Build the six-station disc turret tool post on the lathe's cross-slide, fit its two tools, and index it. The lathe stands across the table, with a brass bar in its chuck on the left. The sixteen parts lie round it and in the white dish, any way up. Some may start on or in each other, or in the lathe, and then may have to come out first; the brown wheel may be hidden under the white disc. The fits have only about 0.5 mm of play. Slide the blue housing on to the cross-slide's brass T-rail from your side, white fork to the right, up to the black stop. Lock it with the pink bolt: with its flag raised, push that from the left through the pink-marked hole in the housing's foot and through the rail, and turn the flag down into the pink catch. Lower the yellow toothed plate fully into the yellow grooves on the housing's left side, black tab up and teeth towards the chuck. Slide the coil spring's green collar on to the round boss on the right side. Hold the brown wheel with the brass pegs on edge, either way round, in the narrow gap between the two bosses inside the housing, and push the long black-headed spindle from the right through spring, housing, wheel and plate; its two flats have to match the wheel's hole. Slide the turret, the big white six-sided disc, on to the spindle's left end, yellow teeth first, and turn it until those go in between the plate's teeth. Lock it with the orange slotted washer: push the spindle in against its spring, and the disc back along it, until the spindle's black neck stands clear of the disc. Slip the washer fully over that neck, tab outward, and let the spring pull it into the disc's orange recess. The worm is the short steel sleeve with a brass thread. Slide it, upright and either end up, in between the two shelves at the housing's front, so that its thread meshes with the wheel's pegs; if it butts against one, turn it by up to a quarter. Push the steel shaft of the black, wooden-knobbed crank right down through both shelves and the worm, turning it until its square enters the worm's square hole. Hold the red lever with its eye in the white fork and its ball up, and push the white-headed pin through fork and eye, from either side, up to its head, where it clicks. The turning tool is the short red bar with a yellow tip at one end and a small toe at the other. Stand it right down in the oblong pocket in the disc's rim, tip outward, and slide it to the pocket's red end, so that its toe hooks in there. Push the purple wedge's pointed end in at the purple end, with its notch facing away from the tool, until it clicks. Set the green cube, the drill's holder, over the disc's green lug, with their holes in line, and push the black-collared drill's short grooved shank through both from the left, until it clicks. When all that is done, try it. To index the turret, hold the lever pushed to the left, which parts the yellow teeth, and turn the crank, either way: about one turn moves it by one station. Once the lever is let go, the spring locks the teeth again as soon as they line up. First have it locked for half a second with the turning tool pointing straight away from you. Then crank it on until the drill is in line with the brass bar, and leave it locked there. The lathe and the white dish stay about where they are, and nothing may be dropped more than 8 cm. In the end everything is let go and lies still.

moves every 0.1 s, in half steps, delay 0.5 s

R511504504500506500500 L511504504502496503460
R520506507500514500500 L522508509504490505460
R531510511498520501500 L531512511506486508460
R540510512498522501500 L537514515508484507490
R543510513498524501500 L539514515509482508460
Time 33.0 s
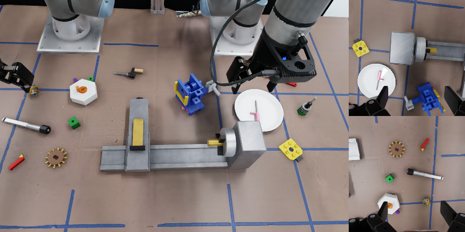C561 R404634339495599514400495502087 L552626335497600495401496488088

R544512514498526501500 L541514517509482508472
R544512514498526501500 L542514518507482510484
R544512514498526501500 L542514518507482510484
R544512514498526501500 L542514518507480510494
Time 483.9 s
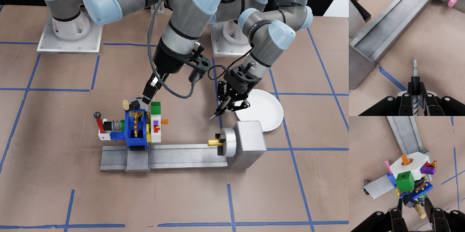C561 R487644343465592481464469412040 L547685357460587471440499580015

R469492496510522474500 L465466514500518500490
R471492495512520476500 L467468513500518500490
R469492496512520476460 L466466508500518500490
R469492496510520474460 L466466506500518500490
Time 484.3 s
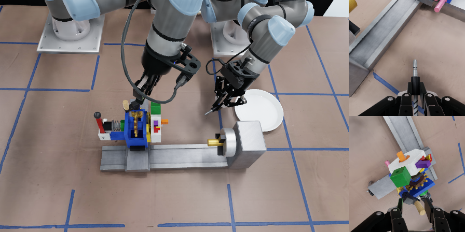C561 R484643342474596488454477414040 L544681360458587473446500584015

R469492496510522474460 L466464501500518500490
R472492496510520474490 L467466500500518500490
R472494496510522474466 L466466496499518498490
R470494498510522474481 L467466493497518500490
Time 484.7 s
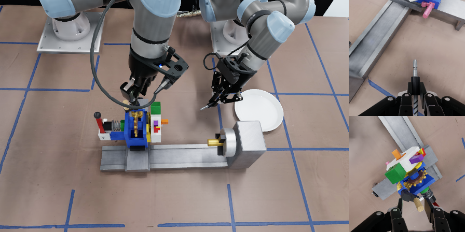C561 R480642341483598495444486418040 L540678361456587477452499588015

R469494496510522474500 L467466490497518500490
R469494496512520476500 L469468489498516501490
R469494496512520476500 L469468483500516500490
R469494496512520476500 L470470480500516500490
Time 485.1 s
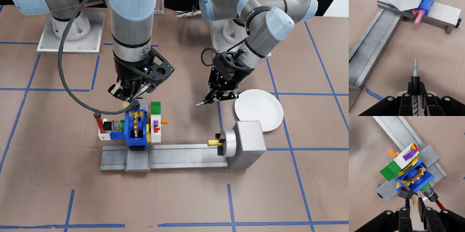C561 R477641340493600500436496423003 L536674362455587480459499591015

R469496496512522473500 L470470478500516500490
R472496496510520474500 L471472479500516500490
R471496495510520474500 L472472476500516500490
R471496495510520474500 L472474474500514500490
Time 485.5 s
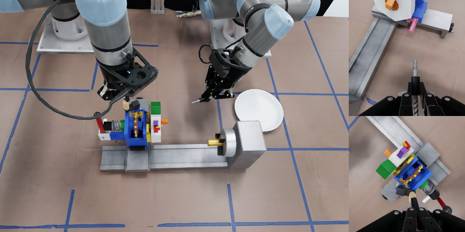C561 R473641339504600505430506429000 L532670360453587483465500594015

R469496496510522474500 L472474471500514500490
R471496495512520476500 L474476472500514500490
R471496495512520476500 L475476471500514500490
R471496495510520474500 L474474470500514500490
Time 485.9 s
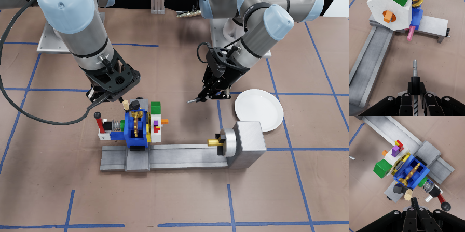C561 R469641339515598509425517436000 L528666358452587486471500596015

R468496494510522474500 L476474468500514500490
R471496495510520474500 L477476470500514500490
R471496495510522474500 L476476468500514500490
R471498495510522474500 L476476468500514500490
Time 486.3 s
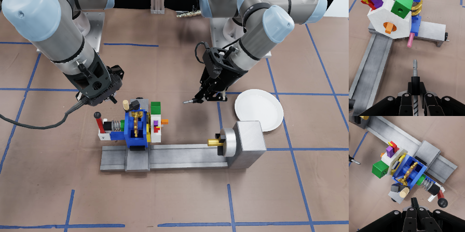C561 R466640338526596511422528443000 L525664354452587489477500597015

R469498496510522474500 L474476467500514500490
R471498495512520476500 L476476468500512500490
R471498495510520474500 L474476470500512500490
R470498493510520474500 L472478471500512500490
